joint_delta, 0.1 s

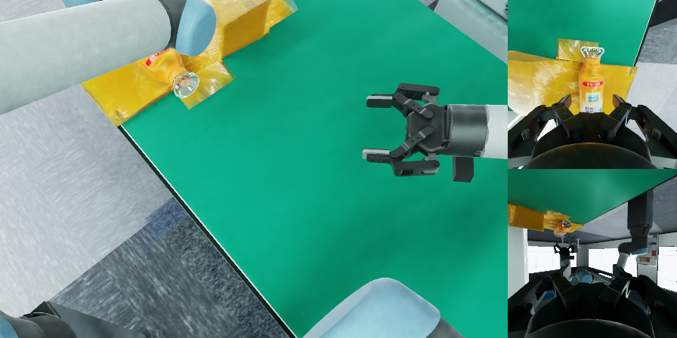R joints -179 -39 46 -28 -36 17, 612 90 256, -56 80 -21, -82 -58 0, 85. L joints -167 -68 99 -123 -78 103, 550 566 142, -1 22 -98, -100 0 1, 85. Camera 249 -26 841, 30 30 -91, 71 -71 0

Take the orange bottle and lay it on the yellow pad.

R500500500500500500501 L500497497501501500501
